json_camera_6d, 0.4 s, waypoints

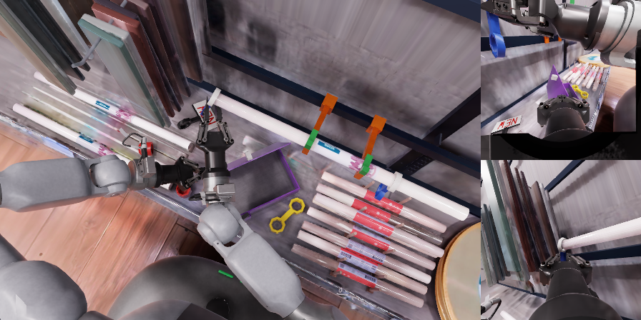R -70 -143 985, -7 -99 14, 96 -3 28, 18. L -67 34 1146, 84 -2 54, 20 94 -28, 0. Camera 1291, 0 -29 -96
{"right": {"position": [-0.070, -0.143, 0.985], "rotation": [0.270, -0.156, -0.950, 0.960, -0.033, 0.278], "gripper": 0.018}, "left": {"position": [-0.067, 0.034, 1.146], "rotation": [0.499, -0.340, -0.797, 0.200, 0.940, -0.276], "gripper": 0.000}}

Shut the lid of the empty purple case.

{"right": {"position": [-0.060, -0.136, 0.989], "rotation": [0.118, -0.236, -0.965, 0.989, -0.061, 0.136], "gripper": 0.000}, "left": {"position": [-0.048, 0.087, 1.161], "rotation": [0.564, -0.346, -0.749, 0.193, 0.938, -0.288], "gripper": 0.000}}
